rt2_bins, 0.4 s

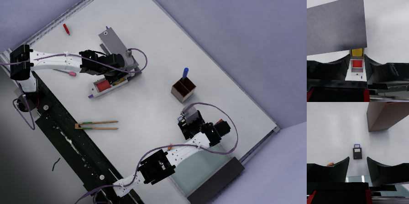R 451 -295 59, 8 71 -70, 99 -11 0, 58. L 353 93 83, 46 -12 -88, -26 -97 0, 45. Camera 199 -348 1356, 15 18 -97, 75 -66 0

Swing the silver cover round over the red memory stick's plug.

0 128 128 128 128 128 128 83 122 164 125 127 128 137 161
